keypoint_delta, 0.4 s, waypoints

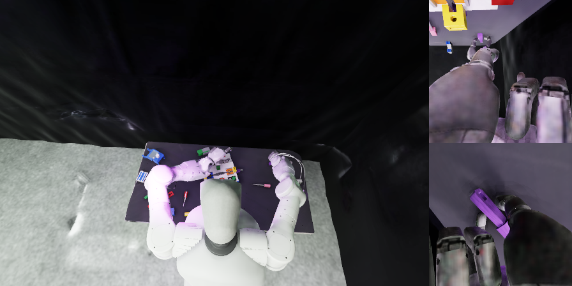R 487 1313 666, 49 87 10, 21 0 -98, 27, tips -39 -77 199, -36 -111 197, -18 -75 99, 1 -78 91, 19 -87 80. L 125 1173 647, 61 68 40, 19 -62 76, 50, tips -48 68 199, -47 128 200, -17 75 101, 3 76 93, 21 82 84. Camera 1324, 2 85 53, 100 -2 0

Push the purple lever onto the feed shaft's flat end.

R499501500506501475495501524t504492496i503510496 L500500500501497504499503497t500500500
